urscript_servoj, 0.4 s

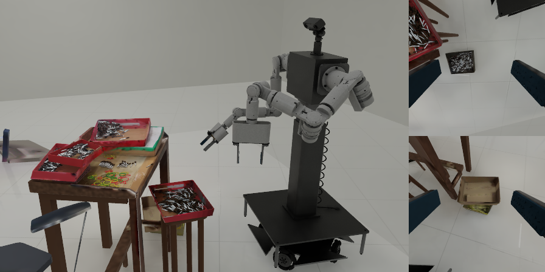R joints -98 78 101 -96 24 44 -14, 522 -416 56, 74 1 -68, 2 -100 1, 94. L joints -147 -66 144 -88 -58 107 58, 492 389 296, 0 0 -100, -95 30 -1, 94. Torso joints 113. Base. Camera 1022 1837 970, -20 -92 -34, -98 22 0
servoj([-1.7107, 1.3528, 1.7594, -1.6821, 0.4158, 0.7678, -0.2524]) # right
rq_move(0) # right
servoj([-2.5683, -1.1450, 2.5121, -1.5400, -1.0139, 1.8677, 1.0165]) # left
rq_move(0) # left
set_torso([0.113])
set_base([0.000, 0.000, 0.0000])

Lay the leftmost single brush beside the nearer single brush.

set_base([0.019, 0.005, -0.0289])
